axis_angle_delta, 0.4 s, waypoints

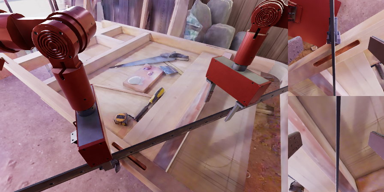R 452 -274 154, -1 0 -100, -92 -40 1, 94. L 289 110 159, 1 -1 -100, 92 39 0, 94. Base. Camera 108 -2 532, 73 0 -68, 0 -100 0

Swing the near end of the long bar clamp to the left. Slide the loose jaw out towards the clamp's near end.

right position: 0.0 0.0 0.0; rotation: -0.85 -0.52 -0.09 0.1; gripper: 8.8
left position: -0.1 -0.1 -0.2; rotation: 0.58 0.21 0.78 0.6; gripper: 9.1
base: 0.0 0.0 0.0
